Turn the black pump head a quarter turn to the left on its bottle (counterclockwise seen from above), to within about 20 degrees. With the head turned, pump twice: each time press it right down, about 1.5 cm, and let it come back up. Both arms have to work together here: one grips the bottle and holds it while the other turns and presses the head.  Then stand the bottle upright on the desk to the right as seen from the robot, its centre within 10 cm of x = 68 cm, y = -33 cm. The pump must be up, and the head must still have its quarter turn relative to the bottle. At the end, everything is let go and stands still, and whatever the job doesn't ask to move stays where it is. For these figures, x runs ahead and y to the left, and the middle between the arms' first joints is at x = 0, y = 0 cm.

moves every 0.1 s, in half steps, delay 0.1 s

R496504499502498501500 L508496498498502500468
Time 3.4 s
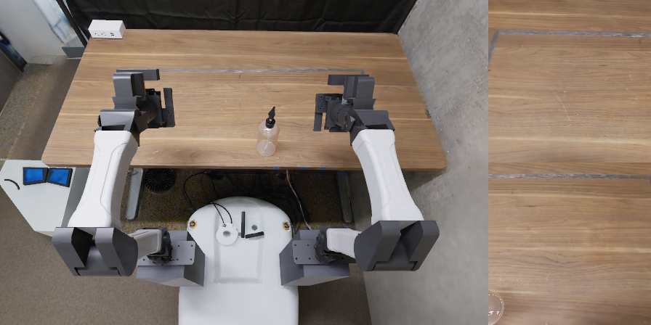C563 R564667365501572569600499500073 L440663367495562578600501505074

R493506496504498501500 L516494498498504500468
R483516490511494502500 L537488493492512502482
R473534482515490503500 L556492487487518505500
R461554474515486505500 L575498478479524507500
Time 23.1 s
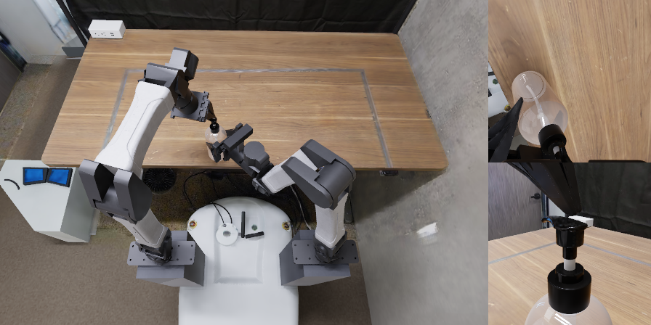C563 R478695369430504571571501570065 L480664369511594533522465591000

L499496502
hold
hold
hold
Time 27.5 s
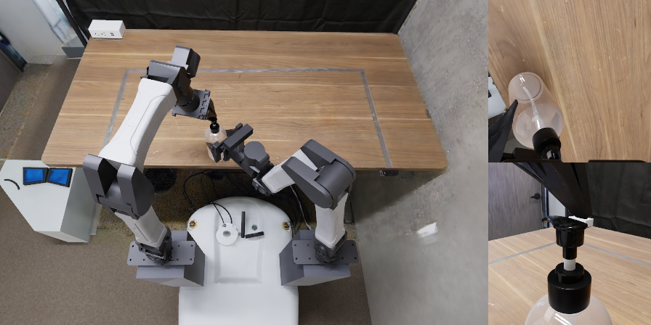C563 R478695369430504571571501570065 L480665371511594533522465591000

L488416460524500488540
R500496498 L486412448524502488540
R500492498 L487424446520502489540
R500490500 L488448449514502490526
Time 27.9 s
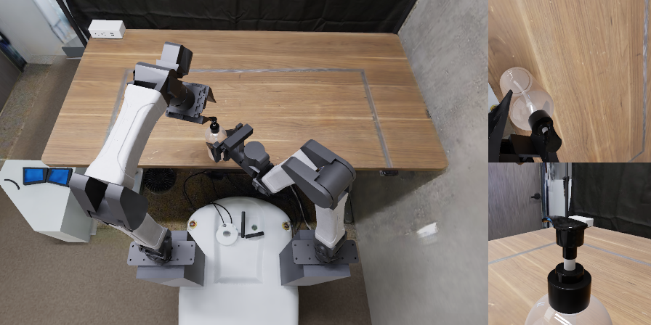C563 R478695369430504571571501570065 L479651367515588546521452585060

R500474498 L488460447510502491514
R500458500 L487462444508504492500
R500454500 L488468447506504492500
R499450504 L491476453504504493500
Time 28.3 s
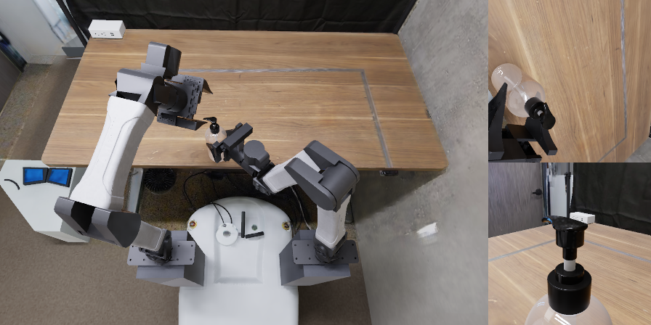C563 R478695367429508570570501571065 L477643362518583553520444580074

R498450509505504505490 L493494463499502494500
R496450511508504506490 L495506470495502495500
R495450514510504508490 L496514474493502497500
R495450514510504508490 L496514476493502497500
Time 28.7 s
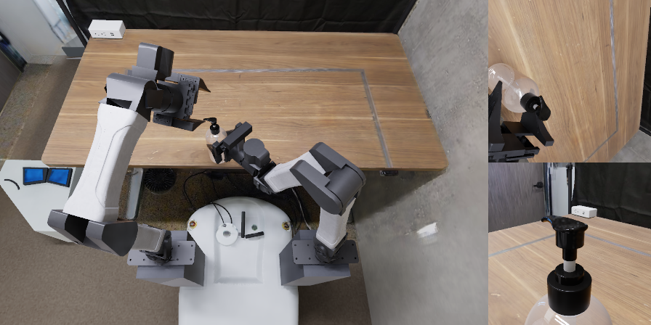C563 R479694367429511569570502571065 L477641361519581555520441579074

R495450514510504508490 L498512476493502497500
R495450514510504508490 L498510476493500497500
R495452514511504510490 L497508480
R495452514512504509490 L496504484
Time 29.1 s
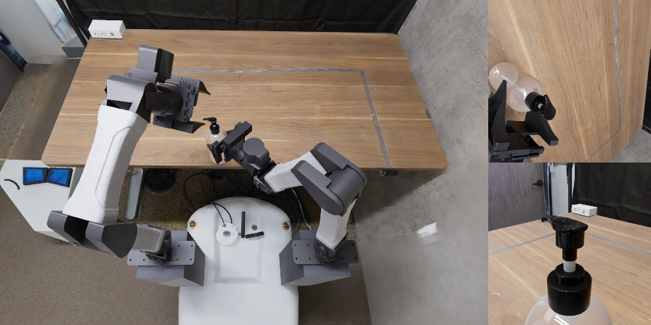C563 R479694367429512569570502571065 L477642359520581554520442579074

R495452514512504509490 L497504488
R495454512512504509490 L499506494
R495454512513504511490 L499506496
R494456510513504511490 L500504498
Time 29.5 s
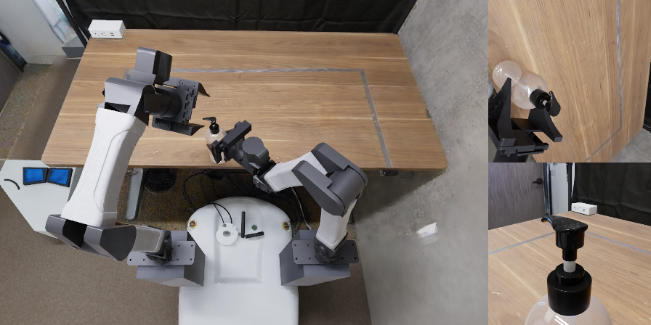C563 R478694367429513569570502571065 L477642358521582553520443580074

R496456509513502511490
R496456509513502511490
R496458509513502511490
R496458509511500510490
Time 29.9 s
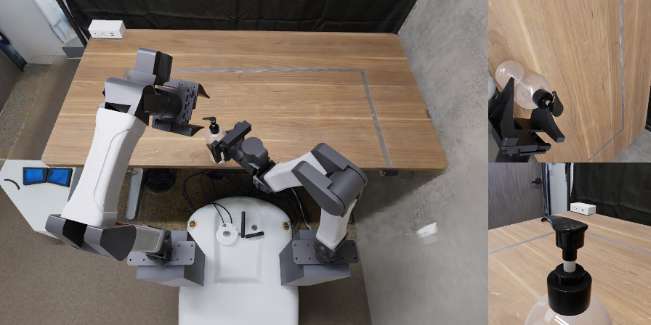C563 R478694367430513570571501571065 L477643357520582553520444580074

R496460509511500510490
R495466505510500508490
R499478504508500506490
R500492502
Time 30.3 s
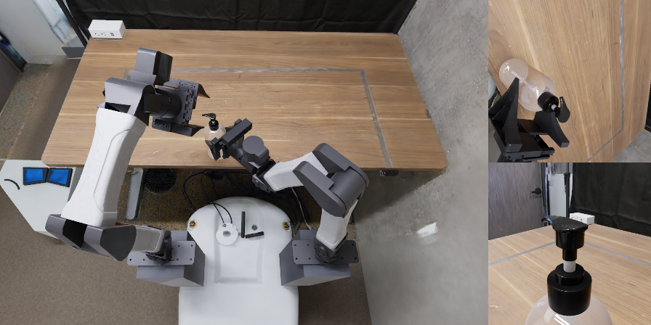C563 R478689368430506571571501571065 L477642357520582553519444580074

hold
R502506500
R502508500
R502508500
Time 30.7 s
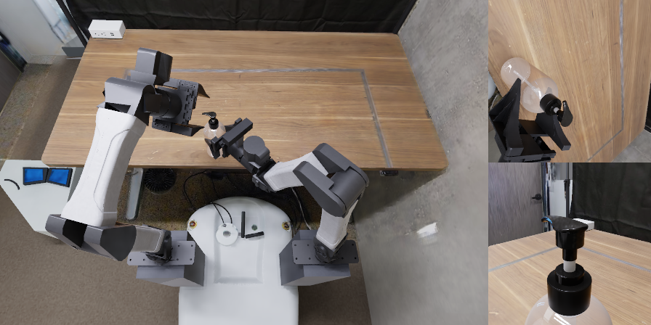C563 R478688368430505571571501570065 L477642357520582553519444580074

R502508500
R502508500
R502508500
R502508500
R502508500
R507506504
R514506509498502499490
R530502522498506499490
R547498534498510499490
R562494547498514499490
R569492549498516499490
R561496541495512497490
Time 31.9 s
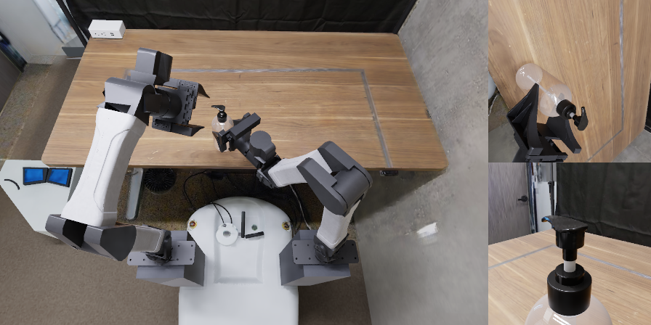C563 R487686377437503578578501563065 L477642357520582553519444580074

R559504540495510495490
R559508540493510496490
R562508545493510496490
R540508530493506496490
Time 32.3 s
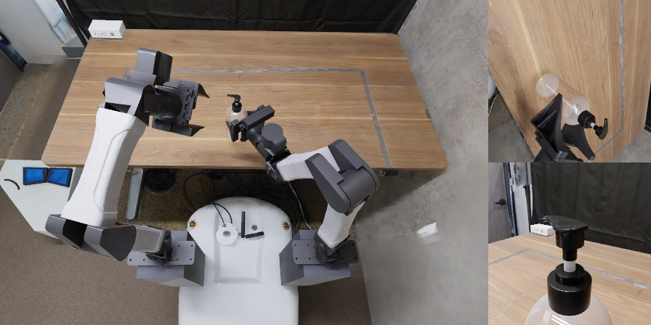C563 R498685385445503583583501555065 L477642357520582553519444580074

R538504532493506497490
R542502537493506497490
R555502549495508497490
R544508537493506497490
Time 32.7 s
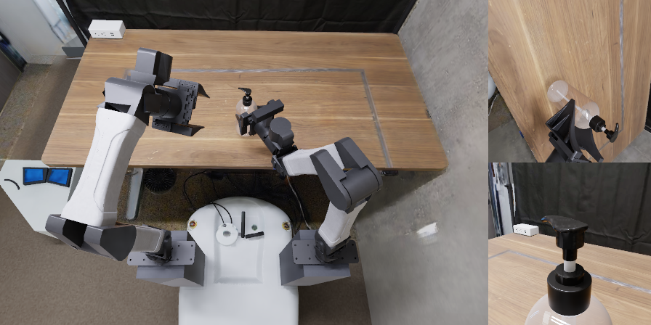C563 R506683391451502587587501549065 L477642357520582553519444580074

R544516537493508497490
R542526539489508496490
R551526550489508496490
R541532542489506496490
